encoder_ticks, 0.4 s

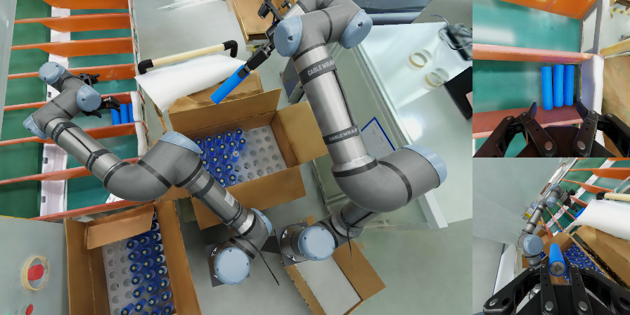R joints -78 -106 -57 -114 141 -43, 540 36 549, -23 74 -63, 70 -32 -64, 35. L joints -49 -145 -42 -89 79 39, 734 554 136, 7 -21 -98, 3 -98 21, 88. Camera 96 220 1083, 32 -18 -93, -23 -97 11
1163,845,1397,756,3652,1555,35,1492,403,1573,1039,2942,2493,88

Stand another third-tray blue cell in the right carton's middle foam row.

1163,845,1397,756,3652,1555,0,1492,391,1586,1032,2947,2487,87
